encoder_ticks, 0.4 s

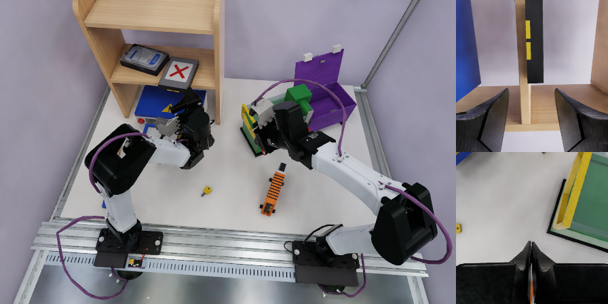R joints 34 78 56 -16 -8 -7, 304 -74 179, 57 55 -61, 70 -71 2, 0. L joints -38 104 48 59 -71 -87, 432 158 222, 83 55 2, -1 -2 100, 52. Camera -180 0 888, 52 2 -85, 6 -100 2
2440,2932,2681,1861,1959,1967,0,1615,3235,2591,2725,1235,1063,52

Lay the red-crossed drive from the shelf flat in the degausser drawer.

2440,2931,2681,1860,1959,1967,0,1617,3228,2593,2719,1235,1058,52
